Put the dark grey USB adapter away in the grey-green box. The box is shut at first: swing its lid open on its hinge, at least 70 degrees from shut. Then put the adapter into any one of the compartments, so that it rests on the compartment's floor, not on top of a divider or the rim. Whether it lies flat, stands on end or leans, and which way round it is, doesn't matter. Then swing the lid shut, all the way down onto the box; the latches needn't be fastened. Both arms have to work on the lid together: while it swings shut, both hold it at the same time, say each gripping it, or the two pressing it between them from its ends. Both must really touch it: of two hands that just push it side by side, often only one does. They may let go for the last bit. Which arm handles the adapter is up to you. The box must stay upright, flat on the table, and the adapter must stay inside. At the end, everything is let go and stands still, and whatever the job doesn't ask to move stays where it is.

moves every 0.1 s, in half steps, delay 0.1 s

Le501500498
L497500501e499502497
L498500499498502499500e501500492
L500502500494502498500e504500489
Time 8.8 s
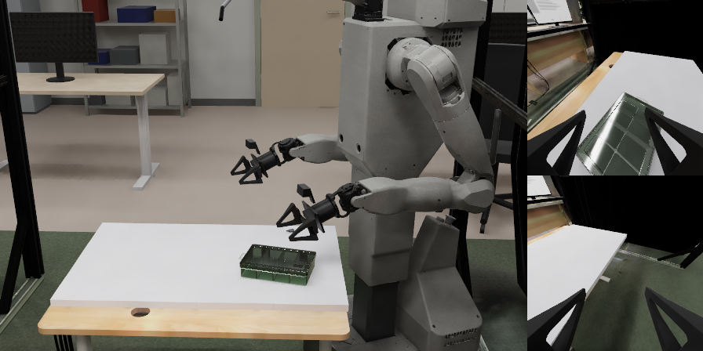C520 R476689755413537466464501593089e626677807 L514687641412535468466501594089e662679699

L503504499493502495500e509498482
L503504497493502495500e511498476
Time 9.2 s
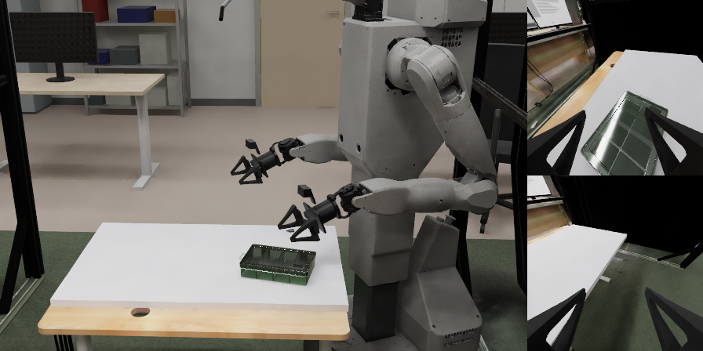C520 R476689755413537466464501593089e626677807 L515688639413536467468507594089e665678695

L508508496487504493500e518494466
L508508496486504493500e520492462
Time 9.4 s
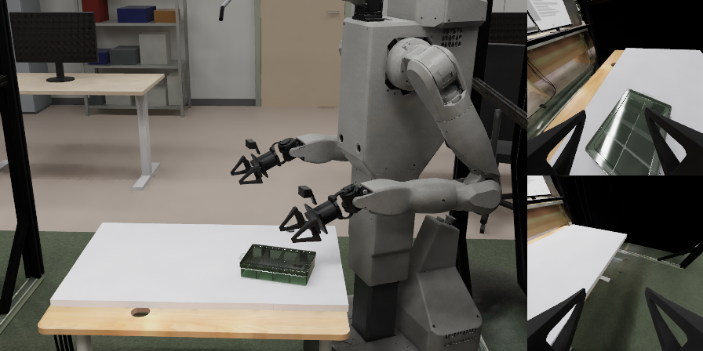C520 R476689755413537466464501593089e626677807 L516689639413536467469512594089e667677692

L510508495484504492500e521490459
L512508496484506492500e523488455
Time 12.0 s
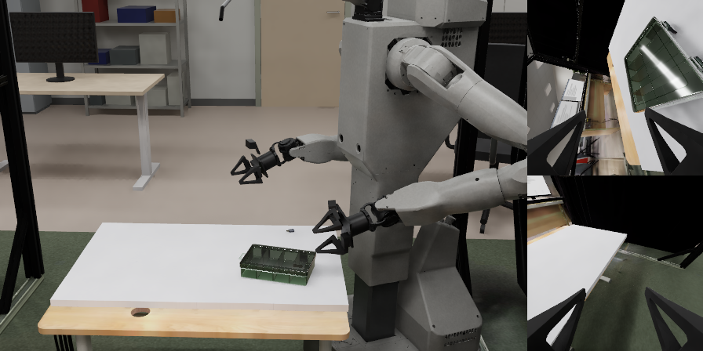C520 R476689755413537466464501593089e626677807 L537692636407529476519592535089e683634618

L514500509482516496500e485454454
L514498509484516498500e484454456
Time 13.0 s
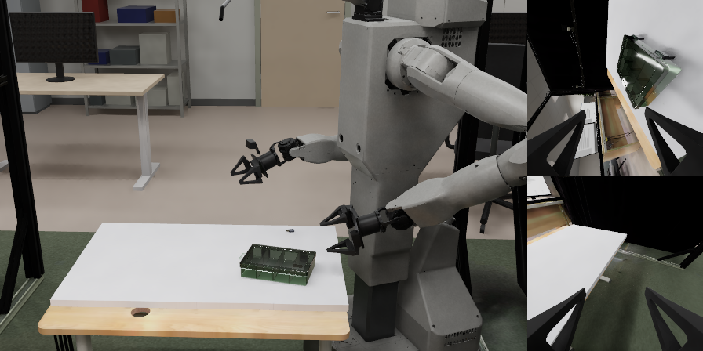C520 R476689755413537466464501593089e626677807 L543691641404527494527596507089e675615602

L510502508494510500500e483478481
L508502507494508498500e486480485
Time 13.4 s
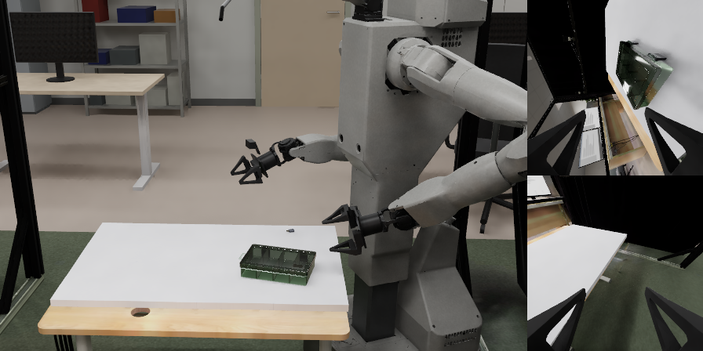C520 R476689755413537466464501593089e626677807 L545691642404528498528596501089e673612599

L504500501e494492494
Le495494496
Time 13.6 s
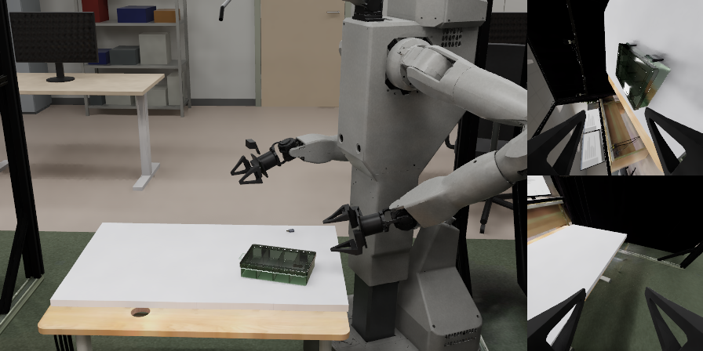C520 R476689755413537466464501593089e626677807 L545691643404528499528596501089e672611598

Le498498499
L497500497
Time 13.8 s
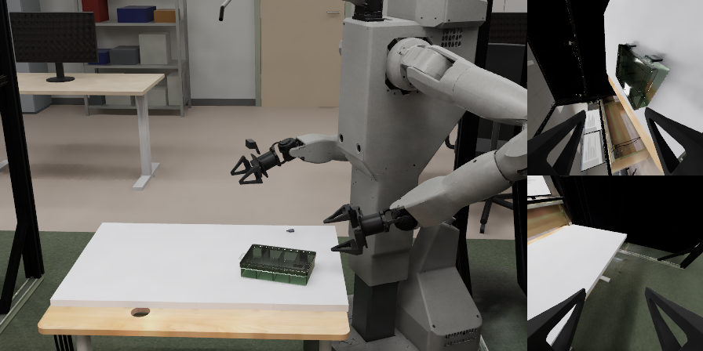C520 R476689755413537466464501593089e626677807 L545691643404527499527596500089e672611598

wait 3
R502502482501488503500 L498502499
R503506463501476503500 L497504501
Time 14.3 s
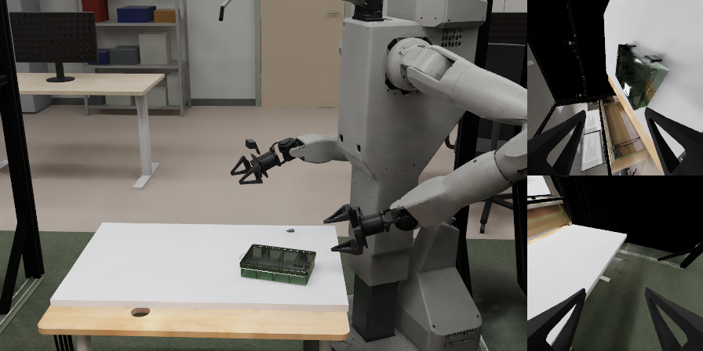C520 R477689753415536462460501592089e625677809 L545691643404528500528596500089e672611598

R504510436502456505500 L496504501500500500495e484500490
R503516420506444508500 L491506501500500500495e481500489
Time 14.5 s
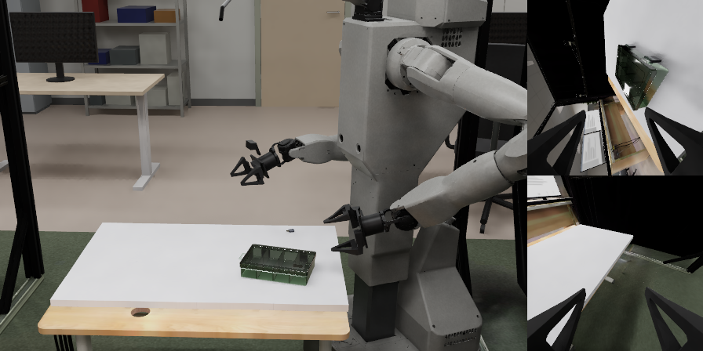C520 R477690748419535453450501587089e622678813 L546692644404528500528596501087e671611598

R502514411506438508500 L486504497497500501494
R501514413506438508500 L480498491
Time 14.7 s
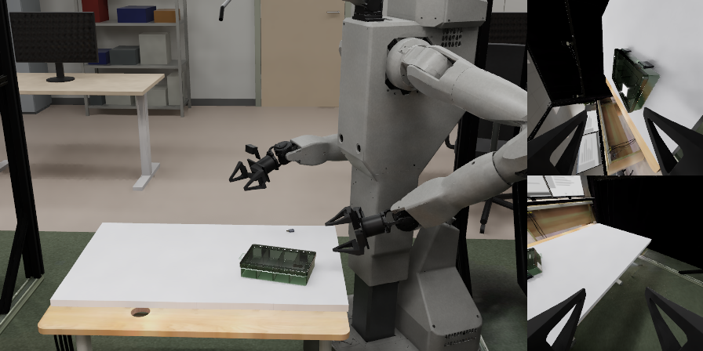C520 R479692739430534437433499574089e614678821 L546693645404529500529596502083e670612597

R499512413505438510494 L487502495497500501494
R496512416507442511494 L492508499
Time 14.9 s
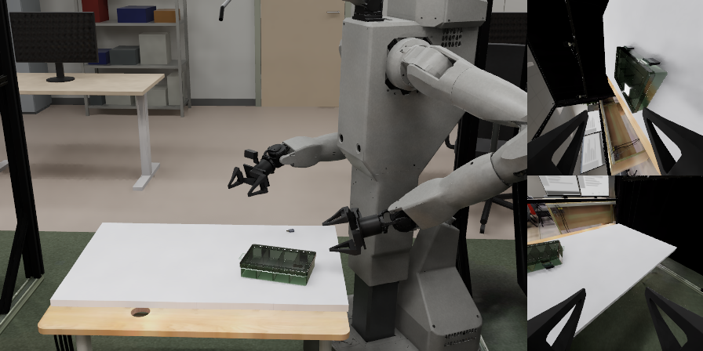C520 R480694729446533423418496557087e603679827 L544693644404528500528596500080e670612597

R493510423505446510494 L492508499500500500494
R491502454504466508500 L494506500e494506498
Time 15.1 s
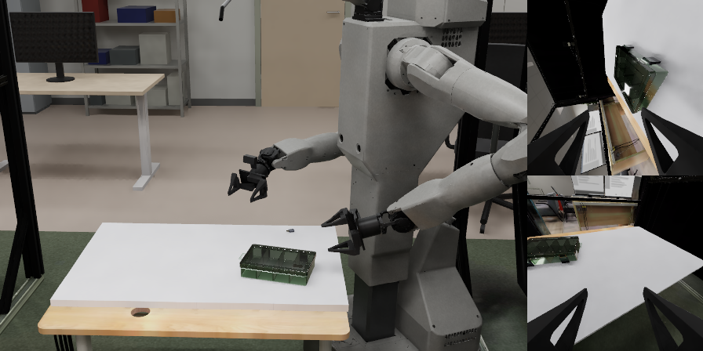C520 R482695720462533414408494538082e592679829 L543694644404528500528596500077e670614598

R489502460504470506500 L494504500e492506497
R499506468503476503500 L492500497
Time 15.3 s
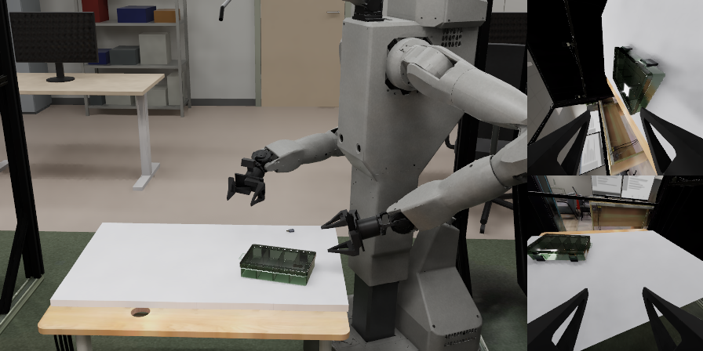C520 R481696715472533410404492526081e582679830 L544695645404529501529596501075e670615598

R499506451502468505500 L491500495
R494504464502474505500 L492500497
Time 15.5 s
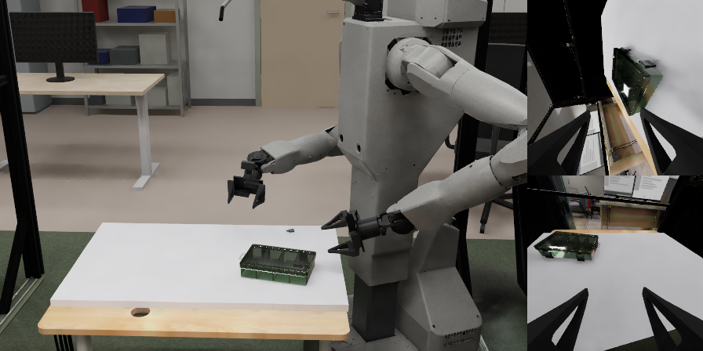C520 R482697710481533408402491516081e576679829 L543695645404528500528596500075e670615598

R495504454502468505500 L494504498
R494504464502474505500 L494504498
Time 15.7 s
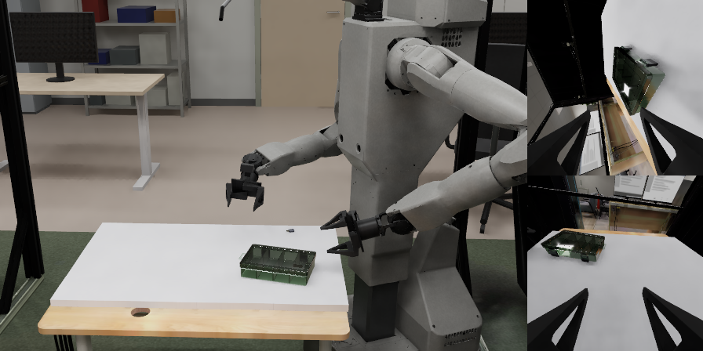C520 R483698706491534406401489506081e570679827 L543695644404528500528596500075e670615598

R492506457502470507500 L494506498500498500493
R495502462500472506500 L494502500500500500493
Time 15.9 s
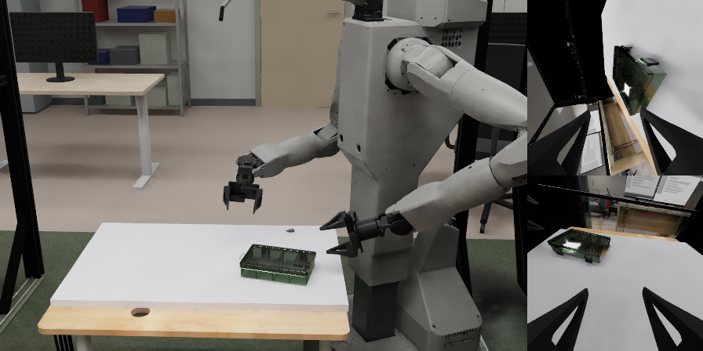C520 R483699701501534406401488495081e564679825 L542695644404528500528596500070e670616599

R495506454502468505500 L493504502
R493502459502474505500 L496504501
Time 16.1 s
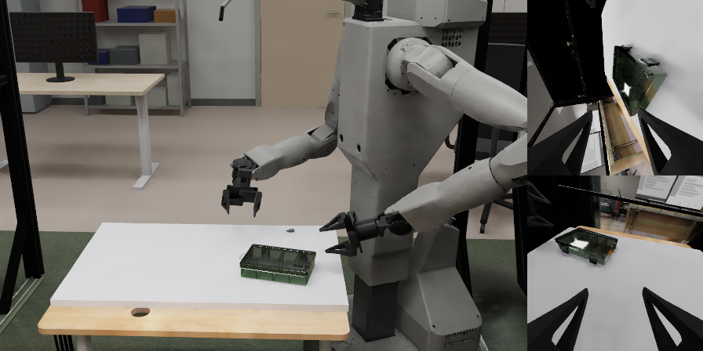C520 R484700699509535407402487486081e559679823 L542695644404528500528596500068e670617599

R490500452502470505494 L496506501
R496500458501472504494 L497504501
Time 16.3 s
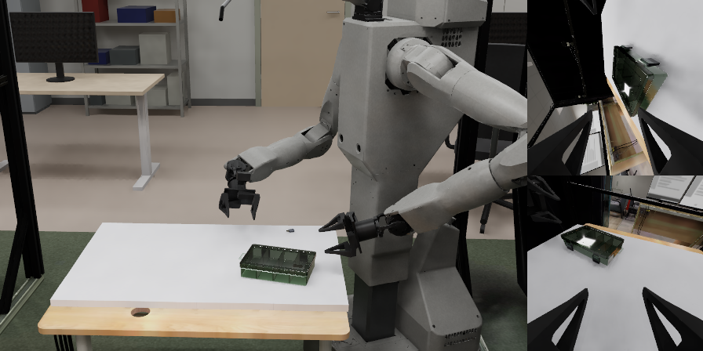C520 R483701696517536408404486476078e553678819 L542696644404528500528596500068e670617599

R498502446501468504500 L496506501
R496500452501474504500 L496504501
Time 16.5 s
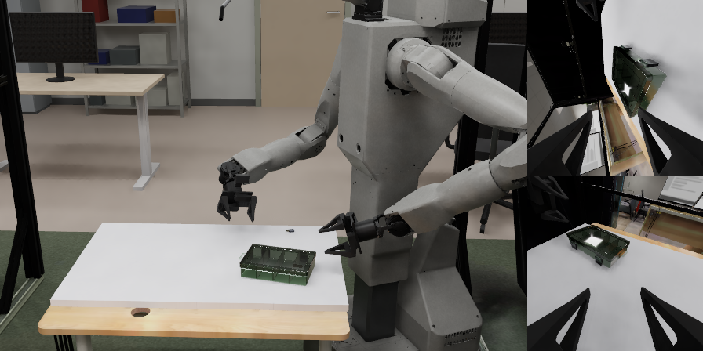C520 R484701691527537411407485466075e547678815 L541696644404528500528596500068e670618600

R496502446501468504500 L494506500500500500493
R497500454501472504500 L496504501500500500493
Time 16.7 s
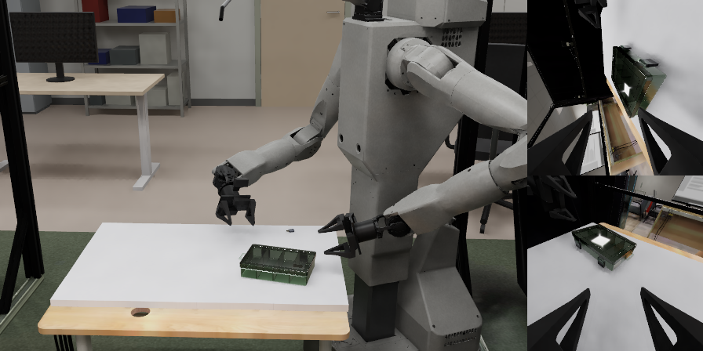C520 R485703687536538415412484456075e542677809 L541697645404528500528596500065e670619600

R494500445501468504500 L494506500500500500495
R496498452500474506500 L496504501
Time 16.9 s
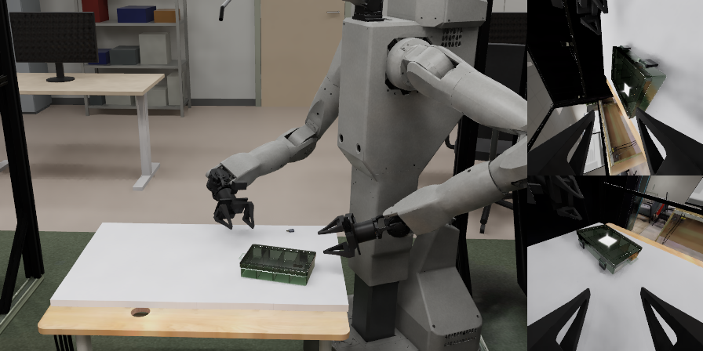C520 R485704682546539421419483444075e536675801 L541697645404528500528596500061e670620601

R508506441501472504500 L494506500
R519516435501468504500 L494506500
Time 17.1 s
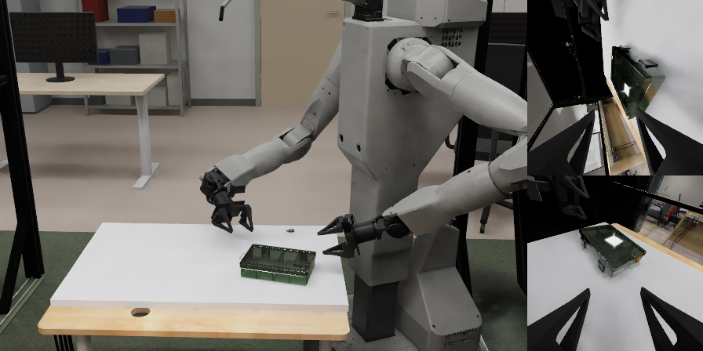C520 R486705677553540426425482436075e532673794 L540698645404528500528596500061e671621601

R526524446501478503500 L494506500500498500494
R526514458497494501500 L496506501500500500494
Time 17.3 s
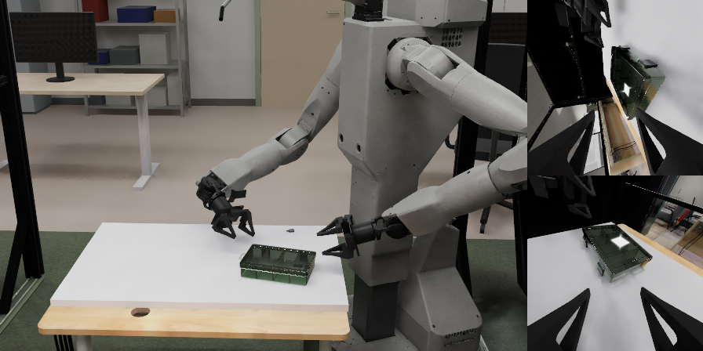C520 R489707670558541430430481431075e531673789 L540698645404528500528596500057e671621602

R519506483 L496504501
R506510502
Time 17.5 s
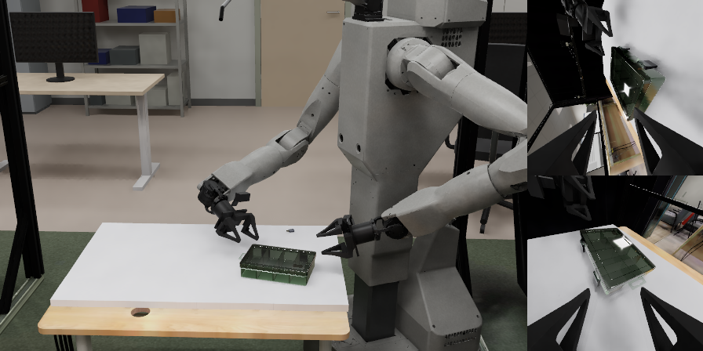C520 R491707668559540430431481431075e531673787 L540699645404528500528596500056e671622602

R499506504
R497502503
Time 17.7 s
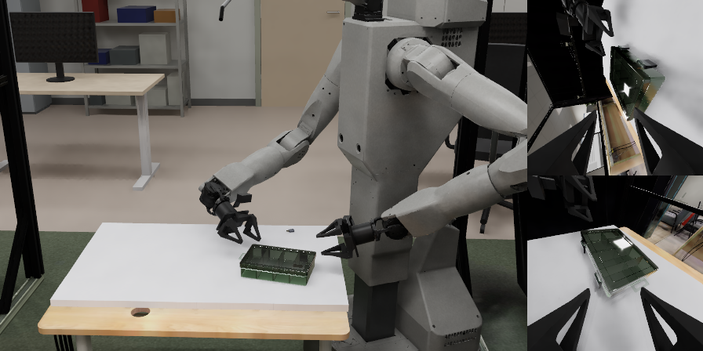C520 R491708669559540430430481431075e531674787 L540699645404528500528596500056e671622602

R497502503
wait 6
R498512506 L501512503
R496526511 L501524503501500503500
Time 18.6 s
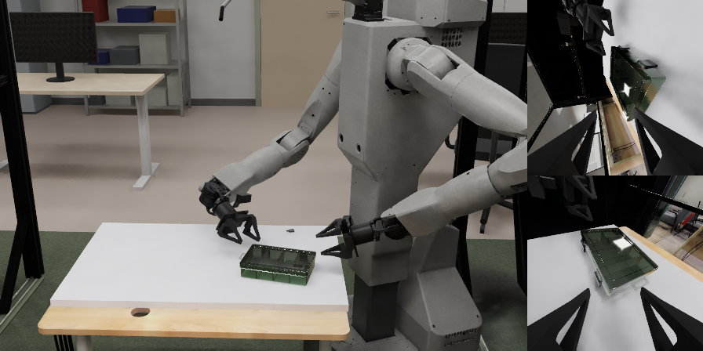C520 R491709670559540430431481431075e531674787 L539700645404528500528596499056e671623603

R499532504 L497528503
R506530494 L492524504
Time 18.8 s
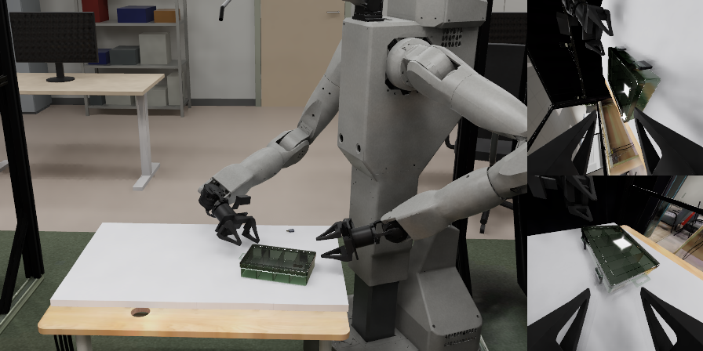C520 R490713671558541430430481431075e531674787 L540704645404528500528596500056e672626604

R518514485 L482508504
R525502483 L477500505
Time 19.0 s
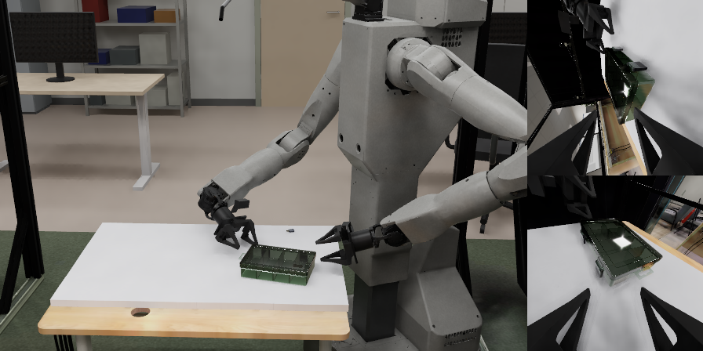C520 R489714671557541429429481432075e532674787 L538704646404528500528596500056e671628605

R536500483 L475496504
R540498483 L475498504
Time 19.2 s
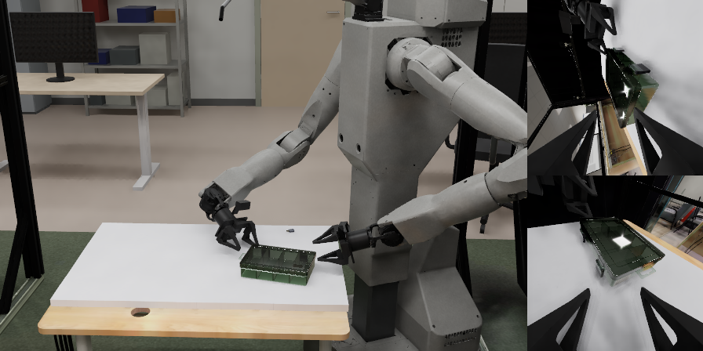C520 R491714670557541429429481432075e533674788 L536704646404527500527596500056e671630606

R527500489 L484498503
R515500493 L493498502
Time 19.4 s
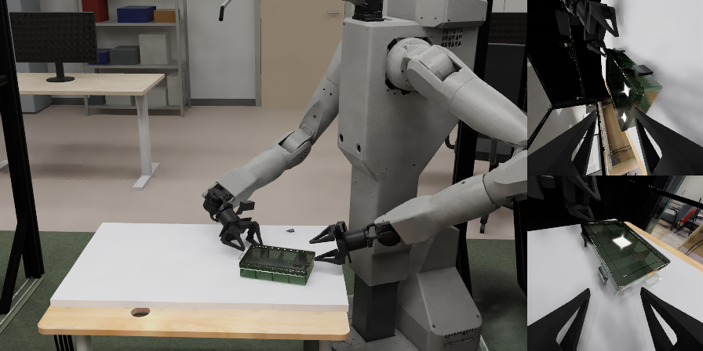C520 R494714669558541429430481431075e534675788 L534704646404527500527596500056e670632607

R506498494
R506498496
